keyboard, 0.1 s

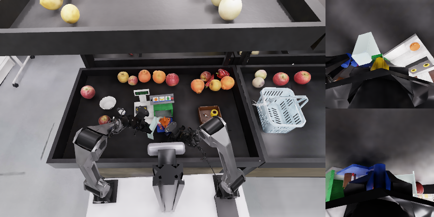R 9 1033 483, -55 66 50, -68 -1 -73, 21. L -120 963 501, 31 89 34, -77 2 63, 17. Camera 1084, -2 84 54, 100 2 0

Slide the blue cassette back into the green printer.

R> w2 x21 L> x4
